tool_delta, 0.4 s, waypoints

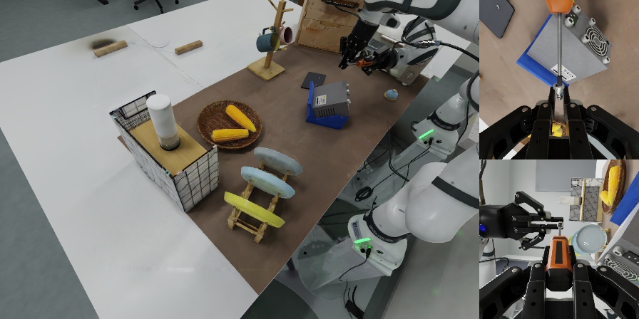R 575 503 853, -89 -12 -44, -11 99 -4, 25. L 454 484 794, -9 99 -4, 45 0 -89, 13. Camera 743, 6 83 55, 100 -8 0

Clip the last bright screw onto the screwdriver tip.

R501500500500500500475 L508499500500500500487
